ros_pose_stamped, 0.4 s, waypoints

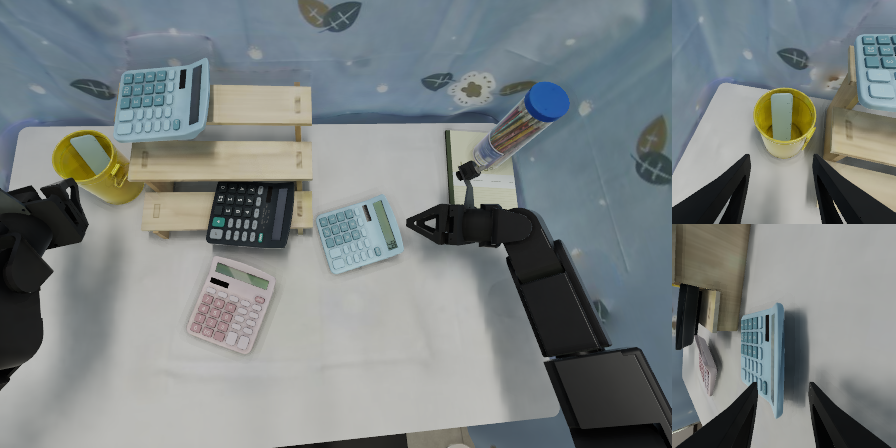R 451 -241 68, 27 72 -64, 15 -69 -71, 39. L 500 307 194, 81 13 -57, 16 -99 1, 49. Camera 296 -26 663, 26 -10 -96, -9 -99 8
right_pose: {position: {x: 0.4506, y: -0.2408, z: 0.0680}, orientation: {x: -0.906, y: -0.015, z: -0.157, w: 0.394}}
right_gripper: {position: 0.0395}
left_pose: {position: {x: 0.4997, y: 0.3070, z: 0.1943}, orientation: {x: -0.884, y: -0.075, z: -0.461, w: 0.033}}
left_gripper: {position: 0.0490}

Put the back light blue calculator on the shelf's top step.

right_pose: {position: {x: 0.4557, y: -0.1970, z: 0.0343}, orientation: {x: -0.904, y: -0.011, z: -0.153, w: 0.400}}
right_gripper: {position: 0.0398}
left_pose: {position: {x: 0.4998, y: 0.3068, z: 0.1943}, orientation: {x: -0.884, y: -0.074, z: -0.461, w: 0.032}}
left_gripper: {position: 0.0503}
